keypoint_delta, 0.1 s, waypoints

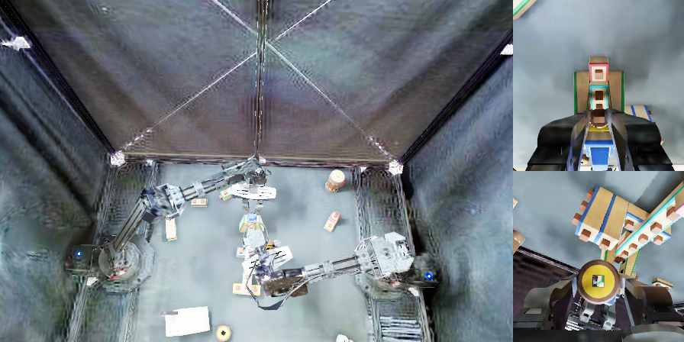R 55 1080 256, 2 74 67, -92 27 -27, 51. L 6 1127 393, -3 94 -34, 100 0 -8, 14. Camera 1246, 2 90 44, 100 -2 0

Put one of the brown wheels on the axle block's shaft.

R470499511445500503515464533 L500500500484500501513500499
